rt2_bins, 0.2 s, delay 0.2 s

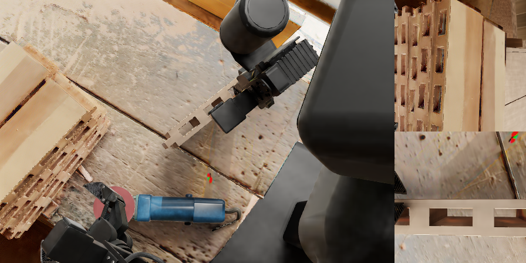R 206 -133 139, 19 -7 -98, 90 -38 21, 10. L 380 244 247, 81 -8 -58, -11 -99 -2, 108. Camera 168 147 915, 11 -20 -97, -88 -47 0

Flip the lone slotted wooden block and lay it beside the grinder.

0 128 125 124 125 119 156 255 128 128 128 128 128 128 0
